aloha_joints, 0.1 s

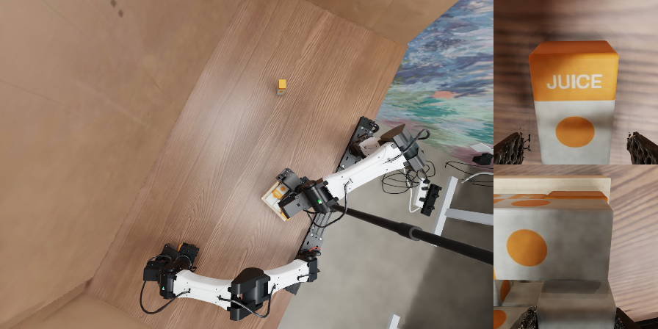R joints 59 102 82 -70 -1 77, 174 35 123, 0 4 -100, -31 -95 -4, 35. L joints 24 141 122 -69 0 18, 439 454 34, 1 1 -100, 11 -99 -1, 61. Camera 366 72 964, 3 -6 -100, -90 -44 0
[0.425, 2.469, 2.130, -1.212, -0.002, 0.316, 0.67, 1.026, 1.789, 1.432, -1.222, -0.024, 1.342, 0.39]

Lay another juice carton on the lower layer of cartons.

[0.425, 2.482, 2.112, -1.201, -0.001, 0.308, 0.68, 1.022, 1.828, 1.437, -1.216, -0.023, 1.338, 0.27]
